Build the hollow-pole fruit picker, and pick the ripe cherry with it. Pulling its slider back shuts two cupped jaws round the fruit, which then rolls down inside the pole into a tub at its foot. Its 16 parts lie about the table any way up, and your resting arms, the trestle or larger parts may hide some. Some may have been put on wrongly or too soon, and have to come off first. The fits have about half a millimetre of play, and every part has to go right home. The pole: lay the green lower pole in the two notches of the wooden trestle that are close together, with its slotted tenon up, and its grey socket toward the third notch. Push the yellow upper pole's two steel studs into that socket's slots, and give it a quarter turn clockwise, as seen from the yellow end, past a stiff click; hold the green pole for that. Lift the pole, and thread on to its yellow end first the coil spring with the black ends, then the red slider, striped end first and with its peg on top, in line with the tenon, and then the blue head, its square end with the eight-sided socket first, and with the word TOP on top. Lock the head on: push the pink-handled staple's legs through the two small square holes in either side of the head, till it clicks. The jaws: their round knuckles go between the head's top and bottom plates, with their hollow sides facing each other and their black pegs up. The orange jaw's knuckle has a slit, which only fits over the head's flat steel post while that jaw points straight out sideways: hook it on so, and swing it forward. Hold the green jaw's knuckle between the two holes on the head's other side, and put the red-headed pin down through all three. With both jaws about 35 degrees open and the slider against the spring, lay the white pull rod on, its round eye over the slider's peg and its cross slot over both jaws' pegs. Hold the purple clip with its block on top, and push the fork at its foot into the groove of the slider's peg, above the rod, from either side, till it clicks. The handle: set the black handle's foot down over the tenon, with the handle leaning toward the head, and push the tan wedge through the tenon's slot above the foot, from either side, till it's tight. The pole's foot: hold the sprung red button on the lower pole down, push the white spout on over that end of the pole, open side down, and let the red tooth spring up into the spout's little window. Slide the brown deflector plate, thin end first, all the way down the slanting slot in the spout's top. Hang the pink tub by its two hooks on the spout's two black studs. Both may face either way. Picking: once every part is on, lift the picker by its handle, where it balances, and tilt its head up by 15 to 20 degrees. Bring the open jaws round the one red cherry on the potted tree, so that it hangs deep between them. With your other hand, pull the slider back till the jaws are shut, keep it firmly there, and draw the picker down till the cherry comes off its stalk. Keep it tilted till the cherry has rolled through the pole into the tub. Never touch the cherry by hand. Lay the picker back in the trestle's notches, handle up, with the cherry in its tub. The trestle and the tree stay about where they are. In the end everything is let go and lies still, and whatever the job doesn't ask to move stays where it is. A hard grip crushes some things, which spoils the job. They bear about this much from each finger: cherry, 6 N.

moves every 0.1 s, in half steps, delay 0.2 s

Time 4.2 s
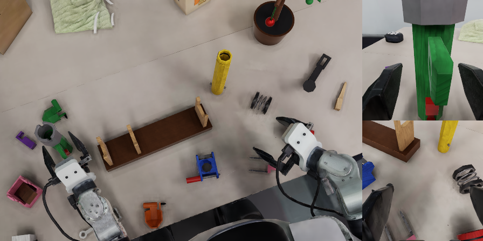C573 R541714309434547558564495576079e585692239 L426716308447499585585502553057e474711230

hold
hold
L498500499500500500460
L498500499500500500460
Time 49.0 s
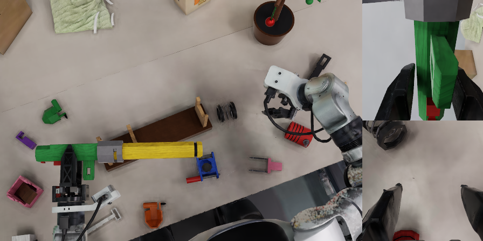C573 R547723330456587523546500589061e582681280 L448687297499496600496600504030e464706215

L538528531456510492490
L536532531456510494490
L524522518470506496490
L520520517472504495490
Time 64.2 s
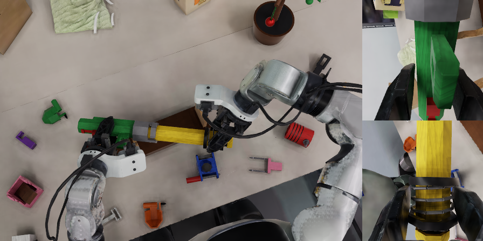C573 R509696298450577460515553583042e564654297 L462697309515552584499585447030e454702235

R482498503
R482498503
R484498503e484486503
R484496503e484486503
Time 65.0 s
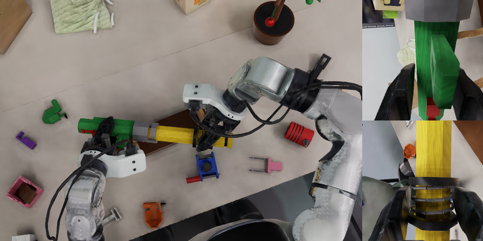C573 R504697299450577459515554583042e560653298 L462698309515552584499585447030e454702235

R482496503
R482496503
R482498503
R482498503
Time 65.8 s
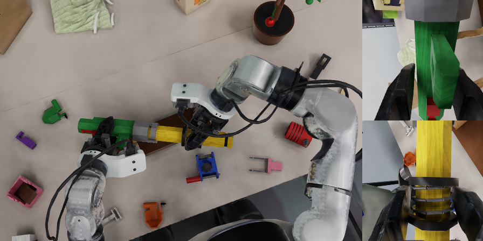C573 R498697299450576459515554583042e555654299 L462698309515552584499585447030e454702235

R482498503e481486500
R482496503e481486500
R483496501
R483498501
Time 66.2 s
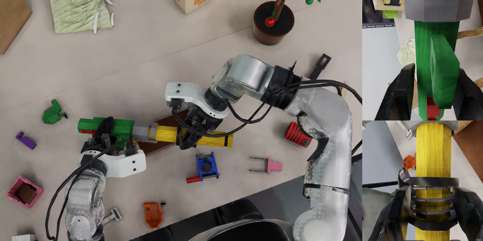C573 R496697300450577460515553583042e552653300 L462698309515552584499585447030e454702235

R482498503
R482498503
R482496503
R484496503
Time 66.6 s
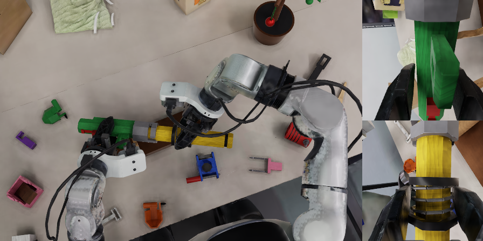C573 R493697300450576459515554583042e550653300 L462698309515552584499585447030e454702235

R482498503
R482498505
R482496505
R482496503
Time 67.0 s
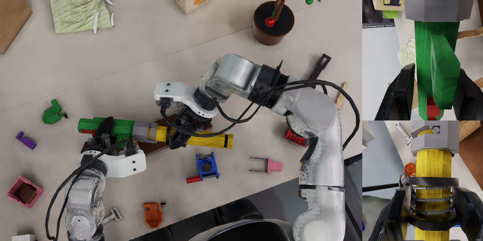C573 R491697300450576459515555582042e547653300 L462698309515552584499585447030e454702235

R482496503
R484496503
R489496503
R493496502
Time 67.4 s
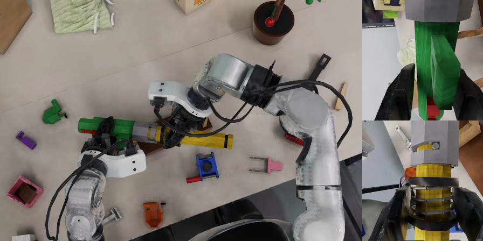C573 R488698300450576459515555582042e544653300 L462698309515552584499585447030e454702235

R496496501
R497496501
R497496501
R497496501
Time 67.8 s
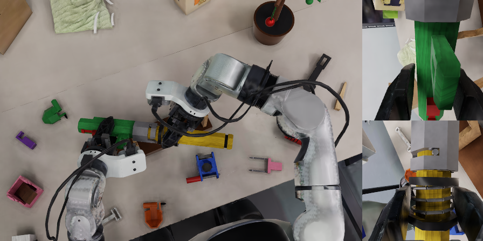C573 R488698301450576459515555582042e543653300 L462698309515552584499585447030e454702235

R498496499
hold
R498498499500500500514
R498498499500500500514
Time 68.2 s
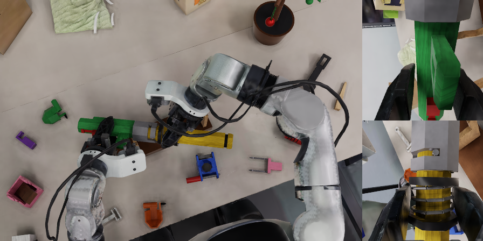C573 R488697301450576459515554583042e543653300 L462697309515552584500585447030e454702235

R500500500500500500509
hold
hold
hold
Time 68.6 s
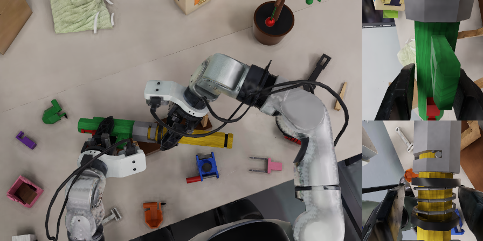C573 R487697301450576459514554583054e543651299 L462697309515552584499585447030e454702235

R518474516
R536448531
R532460529
R518488514
R506504502
R503502503
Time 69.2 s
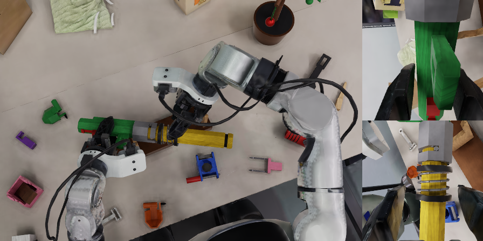C573 R491690304449576459514554583054e545648299 L462697309515552584499585447030e454702235

R503502503
R501502503
hold
hold
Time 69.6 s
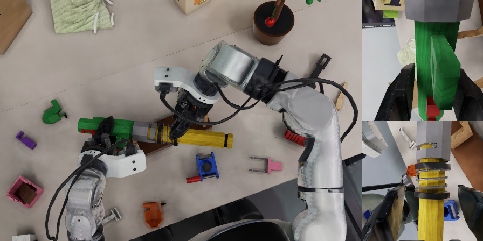C573 R492690304450576459514554583054e545648299 L462697309515552584499585447030e454702235

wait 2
R527486502500500500507
R553474505501502498507
R573466503503502497500
R550480495
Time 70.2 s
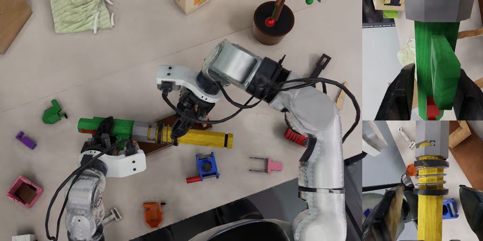C573 R496688306449576460515554583060e548647298 L462697309515552584499585447030e454702235

R551488498504500495500
R561490501507504492500
R579486509511508491500
R554492501506504494500
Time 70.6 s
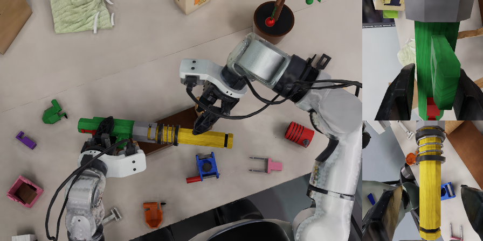C573 R506684307450579465519550584061e556643296 L462697309515552584499585447030e454702235

R554498503507504492500
R563498506509508490500
R581494509514512488500
R554500503509506490500
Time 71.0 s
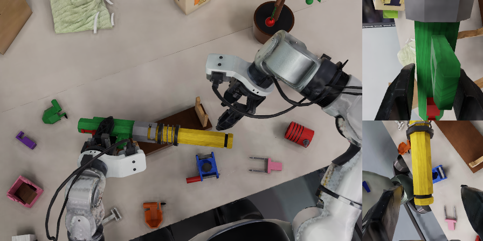C573 R518682308451583472525544586061e565641292 L462697309515552584499585447030e454702235

R554514503509504490500
R561526505510506489500
R577532508514508488500
R549528503510504489500
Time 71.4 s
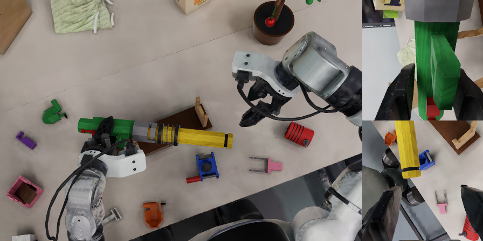C573 R529682310454587482533536587061e572640287 L462697309515552584499585447030e454702235

R542540501509502490500
R542556501510502489500
R552568500512504489500
R530546499507500492500
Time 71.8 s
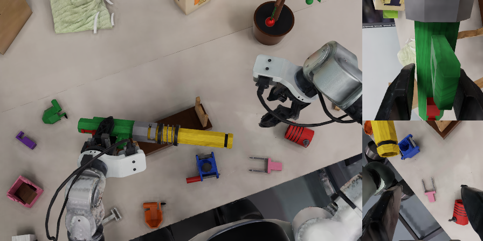C573 R539689311459591490539527588061e578642283 L462697309515552584499585447030e454702235

R528548499507500492500
R534558500509502492500
R545572498509504490500
R526550498508500494500
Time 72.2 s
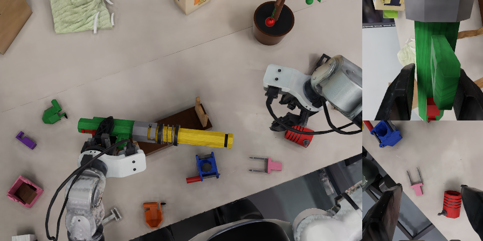C573 R546698312465594497542518589061e582644280 L462697309515552584499585447030e454702235

R526548498508500494500 L507502523496496499490
R534558498509502492500 L517504545490494499490
R541566497509504492500 L521506559488490498490
R528550499508502494500 L514512542488492498490
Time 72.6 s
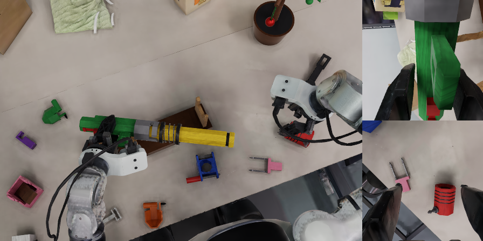C573 R553708312470595503544511589061e585646277 L464697313515553583500584446030e454701238

R523542499508502496500 L510512535490492499490e500486534
R523538499506500496500 L508508532492494499490e498484531
R526538498504502495500 L510504533494494500490
R523532499504502493500 L506504527494494498490
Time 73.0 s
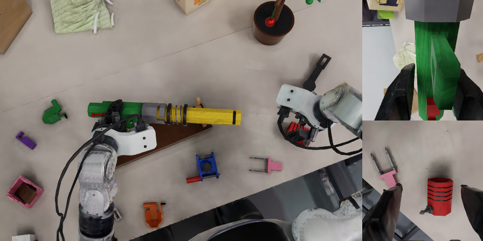C573 R557716312472596507546506589061e586648276 L467698320513558580503581441030e456700247

R520526498504502495500 L505502523496494499490
R516522497 L502500520
R514520496501502496500 L503498518
R516520497 L503496518497498501490
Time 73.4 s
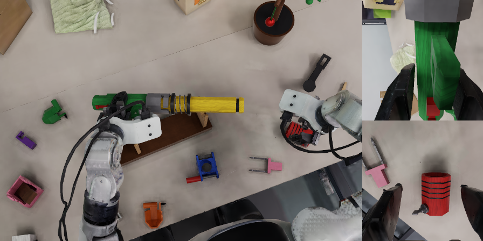C573 R560720312474596510546503589061e587649275 L469699324512561579506579438030e457698251

R514520496501502496500 L503494518
R514520496 L503496516498496499490
R510516495 L503498511
R508510494 L502494507
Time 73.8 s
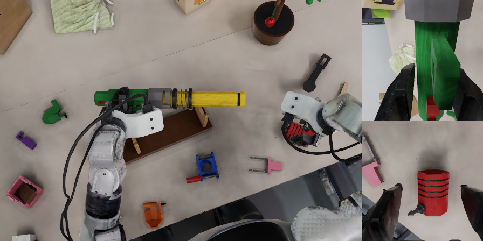C573 R561722313476596513547500588061e587649276 L469700326511562578506577437030e457697253

R504508493 L499494504e493492502
R504506493 L499492504e491492501
R506506494 L501490504
R504506493 L504488506
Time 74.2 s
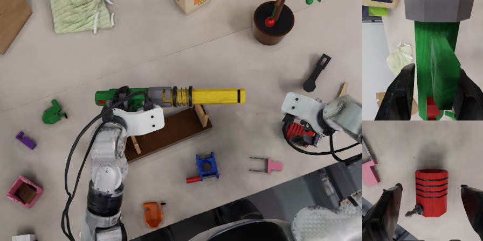C573 R562723313476596513547500588061e587650276 L469701327509563577507577436030e458697254

R504506495 L501492503
R503502497 L499496502
hold
hold
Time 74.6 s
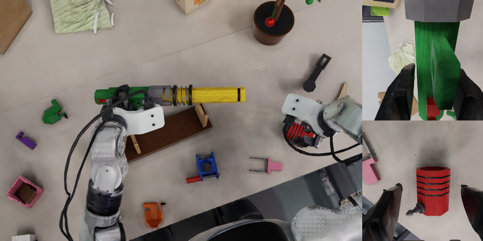C573 R562724312477596512547501588061e587650276 L469699327510562578507577437030e457696254

hold
hold
R497516503
R496530505501498498500
R498534508
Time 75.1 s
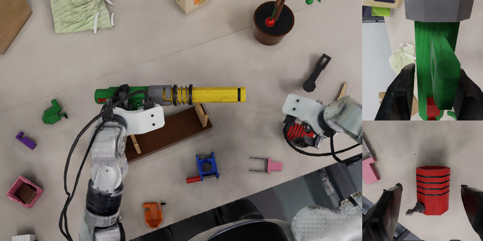C573 R562724312477597512547500588061e587650276 L469699327510562578507578437030e457696254

R498528508
R498520506
R498516506
R497514503
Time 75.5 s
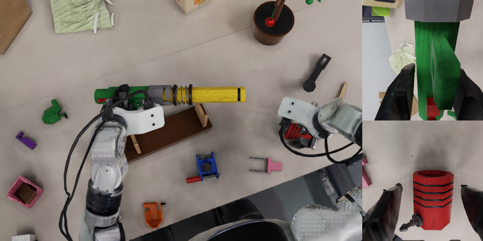C573 R562730313478597512545499589061e585652279 L469699327510562578507578437030e457696254

R495516503
R496516501
R496516501
R497510501
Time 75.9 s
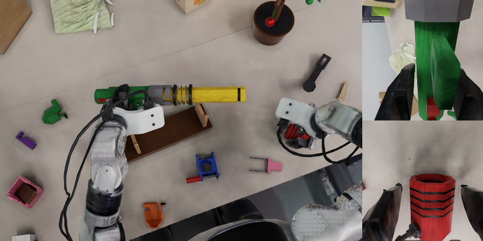C573 R562732313478597512545499589061e585654280 L469699327510562578507578437030e457696254

R497504501
hold
hold
hold
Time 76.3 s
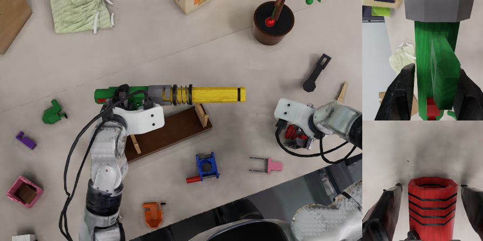C573 R561733314478597513546499589061e584655281 L469699327510562578507578437030e457696254

R498500499499502502460
R500500500500502500460
R498500499500500500460
R500500500500500500461
R500500500500500500461
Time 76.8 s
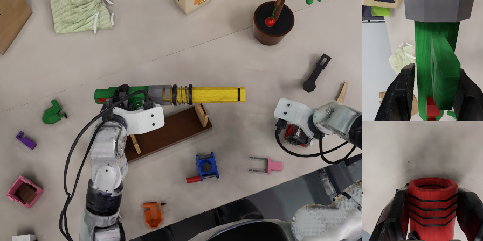C573 R561734314478597513546499589041e584655281 L469699327510562578507578437030e457696254

R500500500500500500461
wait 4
R493460502500496500490
R486418504501492498490
R468396507502484494490
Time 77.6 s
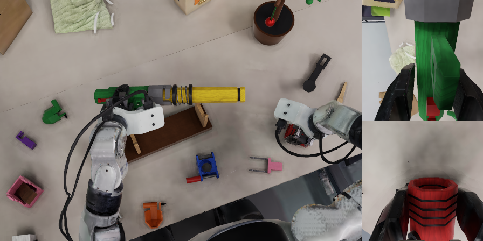C573 R561732314478597513546499589041e584653280 L469699327510562578507578437030e457696254

R458400507502478492490
R451404509503474490490
R451404516504472489490
R441412521506468487490
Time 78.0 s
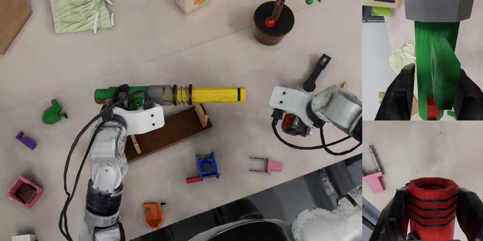C573 R553713316478597512536497593041e583648280 L469699327510562578507578437030e457696254

R435416525506466487490
R432428528508464488490
R430434534510466489490
R458460524509480492490
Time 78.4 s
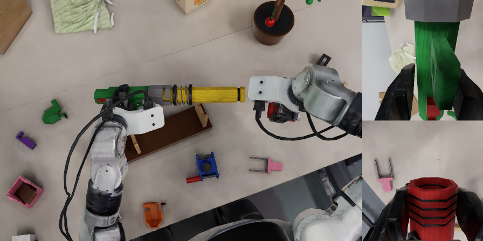C573 R541699319482598509514493599041e578644284 L469699327510562578507578437030e457696254

R484478518508492496490e486502512
R501490511e501508503
R499490510
R495488509506498500490
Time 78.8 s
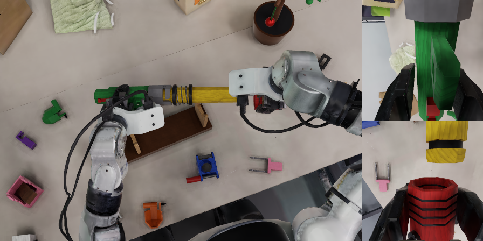C573 R536695321485598509505492600041e573642288 L469699327510562578507578437030e457696254

R498492508
R498494506
R497496503
hold
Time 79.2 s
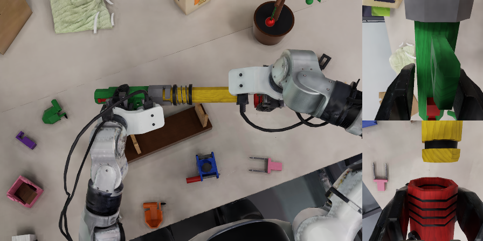C573 R536694321485598511504490599041e573642288 L469699327510562578507578437030e457696254

hold
hold
hold
R495502503
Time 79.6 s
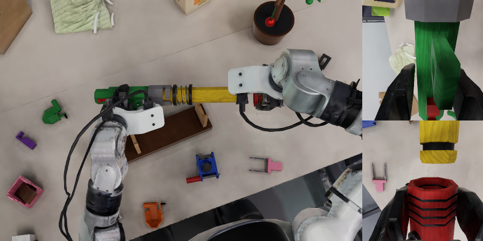C573 R536694322484598511504489599041e572642289 L469699327510562578507578437030e457696254

R490506505
R487506506
R487508506498504499490
R488508505
R493506502
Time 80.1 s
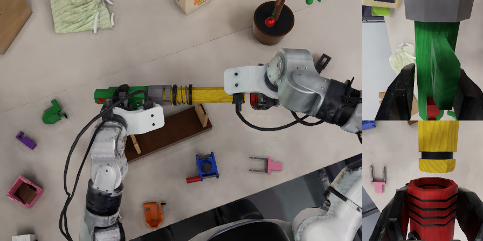C573 R533694322485598511503489599041e571643290 L469699327510562578507578437030e457696254

hold
hold
hold
hold
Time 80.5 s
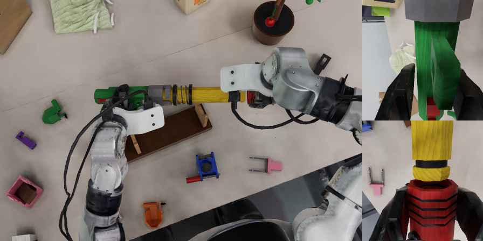C573 R533695323486598512504489599041e569643291 L469699327510562578507578437030e457696254

hold
hold
hold
R499500497498500499507
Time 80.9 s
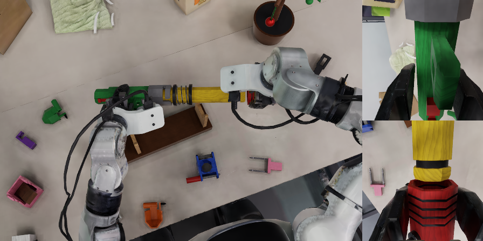C573 R533695323485598511505489599041e569643291 L469699327510562578507578437030e457696254

hold
R496500499
R496500501
R494500500
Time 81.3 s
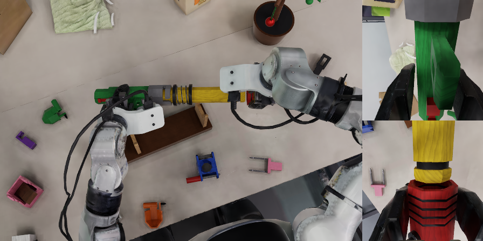C573 R532695323486598511505490599041e569643291 L469699327510562578507578437030e457696254

R494500500
R494500500
R494500500
R494500500
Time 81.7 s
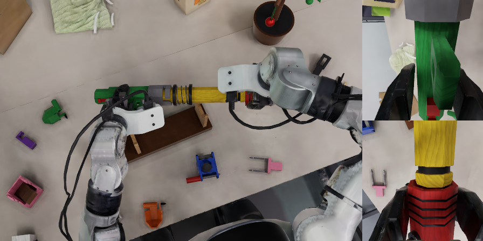C573 R531695323486598510505490599041e568643292 L469699327510562578507578437030e457696254

R494500500
R494500500
R494500500
R489500501
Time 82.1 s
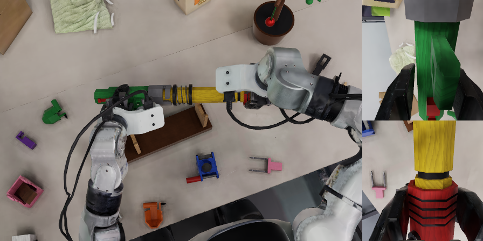C573 R530695323486598511505490599041e567643292 L469699327510562578507578437030e457696254

R485502499
R485502499
R485502499
R485502499
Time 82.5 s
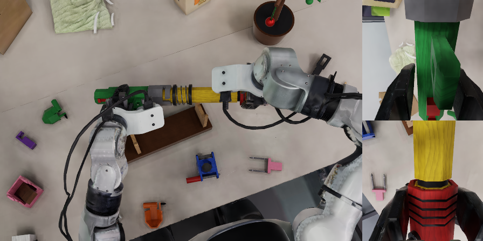C573 R528696323486598511505490599041e566643293 L469699327510562578507578437030e457696254

R485500499
R485500499
R485502501
R487502502
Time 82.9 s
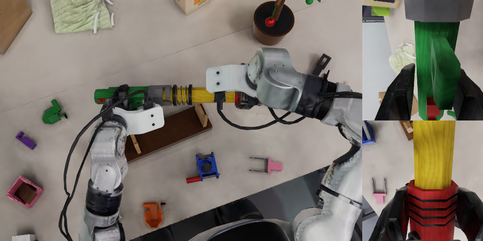C573 R526696323486598511505490599041e564643294 L469699327510562578507578437030e457696254

R487500500
R485500499
R485502499
R485502499
